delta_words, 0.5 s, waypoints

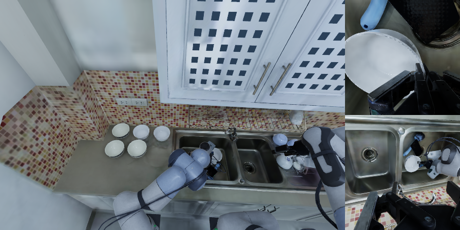R 590 778 415, -32 91 25, -95 -32 -3, 88. L 308 1282 665, 22 93 28, -97 22 6, 6. Camera 1345, 0 74 67, 100 0 0

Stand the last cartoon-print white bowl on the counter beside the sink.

R right 0 L left 25 up 73 near 40 tipnear 1 cw 6 tipleft 1 close 6
